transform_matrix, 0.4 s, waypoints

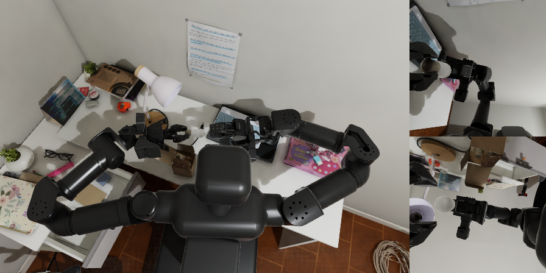R 305 26 233, -7 100 0, -18 -1 98, 55. L 292 130 235, 18 -98 -5, -98 -18 0, 25. Camera -164 47 1064, 47 1 -88, 3 -100 1
right matrix: -0.982 -0.177 -0.070 0.305 -0.070 -0.010 0.998 0.026 -0.177 0.984 -0.002 0.233; gripper: 0.055
left matrix: 0.013 -0.984 0.176 0.292 -0.052 -0.177 -0.983 0.130 0.999 0.003 -0.054 0.235; gripper: 0.025

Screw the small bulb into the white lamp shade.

right matrix: -0.983 -0.178 -0.030 0.295 -0.031 0.002 1.000 0.068 -0.178 0.984 -0.007 0.234; gripper: 0.046
left matrix: 0.012 -0.984 0.177 0.292 -0.052 -0.177 -0.983 0.130 0.999 0.003 -0.054 0.235; gripper: 0.012
